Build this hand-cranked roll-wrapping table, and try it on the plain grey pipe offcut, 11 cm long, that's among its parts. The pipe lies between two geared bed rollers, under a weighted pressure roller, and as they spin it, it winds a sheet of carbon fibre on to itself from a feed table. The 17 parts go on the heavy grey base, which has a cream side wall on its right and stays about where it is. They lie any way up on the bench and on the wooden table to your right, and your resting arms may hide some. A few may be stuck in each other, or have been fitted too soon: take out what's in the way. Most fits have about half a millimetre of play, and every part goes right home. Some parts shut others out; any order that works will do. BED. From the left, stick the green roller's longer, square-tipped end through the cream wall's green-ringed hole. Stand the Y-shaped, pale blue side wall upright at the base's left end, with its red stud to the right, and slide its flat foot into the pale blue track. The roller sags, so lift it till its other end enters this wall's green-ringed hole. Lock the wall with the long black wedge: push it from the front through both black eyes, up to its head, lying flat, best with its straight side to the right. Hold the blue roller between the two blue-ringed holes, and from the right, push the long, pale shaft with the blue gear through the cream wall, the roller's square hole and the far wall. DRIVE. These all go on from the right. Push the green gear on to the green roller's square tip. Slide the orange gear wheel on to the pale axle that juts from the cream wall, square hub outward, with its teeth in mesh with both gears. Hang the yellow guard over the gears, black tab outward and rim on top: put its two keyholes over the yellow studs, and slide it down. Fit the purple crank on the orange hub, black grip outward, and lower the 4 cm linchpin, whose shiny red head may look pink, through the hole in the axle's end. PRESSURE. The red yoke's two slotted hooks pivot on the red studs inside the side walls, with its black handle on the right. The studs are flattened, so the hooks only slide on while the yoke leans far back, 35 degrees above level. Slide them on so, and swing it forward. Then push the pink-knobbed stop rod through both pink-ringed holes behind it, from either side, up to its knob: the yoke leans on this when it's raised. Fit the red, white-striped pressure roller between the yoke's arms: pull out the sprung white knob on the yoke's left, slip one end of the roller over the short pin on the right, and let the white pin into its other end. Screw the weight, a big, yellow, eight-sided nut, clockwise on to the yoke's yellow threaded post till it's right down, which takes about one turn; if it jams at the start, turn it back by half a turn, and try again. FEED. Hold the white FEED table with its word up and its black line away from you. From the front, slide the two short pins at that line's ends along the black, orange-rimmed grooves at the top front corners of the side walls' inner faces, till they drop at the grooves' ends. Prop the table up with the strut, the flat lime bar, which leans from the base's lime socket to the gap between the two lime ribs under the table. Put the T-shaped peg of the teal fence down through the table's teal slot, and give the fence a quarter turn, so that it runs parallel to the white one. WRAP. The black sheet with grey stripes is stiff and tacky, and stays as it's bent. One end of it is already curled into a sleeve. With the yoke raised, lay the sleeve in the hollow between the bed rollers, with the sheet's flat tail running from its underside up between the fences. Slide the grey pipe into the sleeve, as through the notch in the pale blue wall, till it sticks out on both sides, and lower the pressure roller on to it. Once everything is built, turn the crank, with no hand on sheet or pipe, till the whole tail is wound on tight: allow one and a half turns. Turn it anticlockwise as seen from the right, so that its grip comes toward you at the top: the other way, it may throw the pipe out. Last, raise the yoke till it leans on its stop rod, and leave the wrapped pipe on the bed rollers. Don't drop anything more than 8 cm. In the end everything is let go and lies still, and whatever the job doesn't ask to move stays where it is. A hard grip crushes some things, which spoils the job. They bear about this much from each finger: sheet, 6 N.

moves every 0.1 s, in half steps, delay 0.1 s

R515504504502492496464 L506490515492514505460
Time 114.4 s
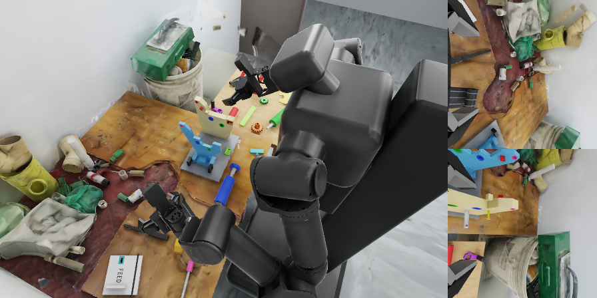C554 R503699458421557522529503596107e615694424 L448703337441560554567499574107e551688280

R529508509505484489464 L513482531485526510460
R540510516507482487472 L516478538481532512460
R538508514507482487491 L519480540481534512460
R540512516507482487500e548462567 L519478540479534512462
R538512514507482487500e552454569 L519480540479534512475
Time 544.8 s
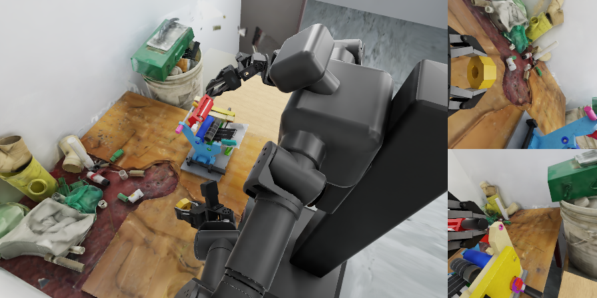C554 R491691452415551485553583479020e622667471 L468724347430551550571545553052e503640255

R535538486508498517500e556494462 L492464539483530510490
R527538491506500515500e544500463 L490466533483532510490
R523538493504502516500 L489468529481532510490
R520536496506502513500 L487468526481530510490
R518538498505500509500 L487468526483530510490
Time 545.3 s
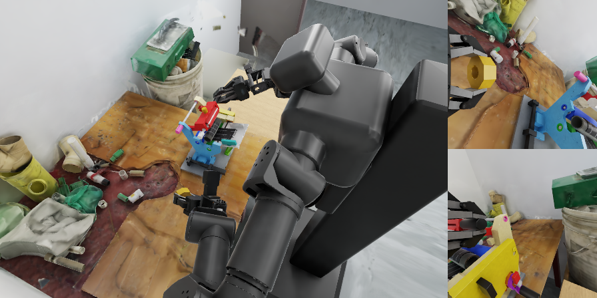C554 R497697449407536488537592486020e633666464 L467719354443558558579557521052e502635254

R512530499503500508500 L486470522481530510490
R508526501503500506500 L486470520481530508490
R506520501 L486468520481532508490
R504518502502502502500 L484468518481532510490
R502512502 L484468522481530510490
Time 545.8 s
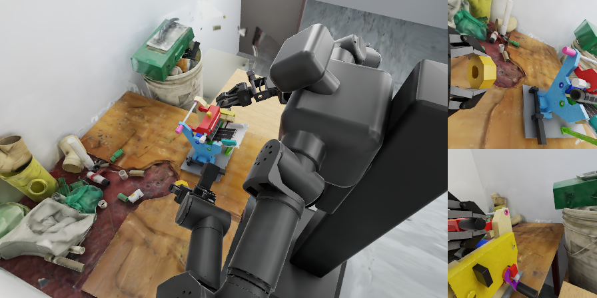C554 R498701449405530488531594489020e635666462 L465714358457567561577562485052e501632255

R502508502 L487468524481530510490
R502504502500500500514 L489464529481532508490
R502504502500500500513 L489464531481532508490
R500502502500500500510 L488456540481530510490
L489452544481530508490
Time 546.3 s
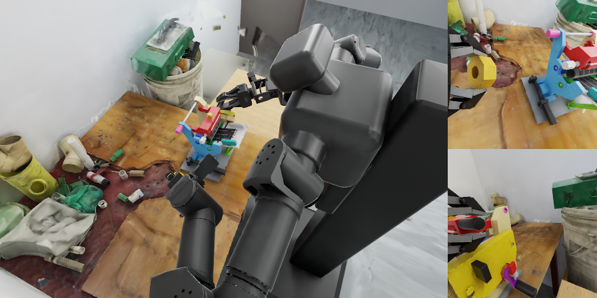C554 R499702449405530489531594488032e636665461 L463707364470578555564559451052e498634257

R525492503 L492444553483530508490
R551484504 L490440557483526510490
R547488503 L493452547491518507490e474542533
R544500517497498494500 L500456550491520507490e470548542
R550502531495496492500 L506460556483524508490
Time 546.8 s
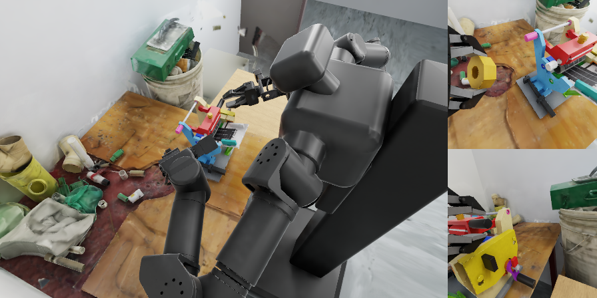C554 R507700451406531488532594487033e641658461 L462697374477585547548552430052e490643266

R537504528497498494500e525468491 L506464550491518509490
R521522540495496489500e503484506 L507472545491518511490
R512534555488494485500 L515480549483522512490
R506528556495496489500 L516478551489518509490
R506530552494496487500 L517484548489518511490
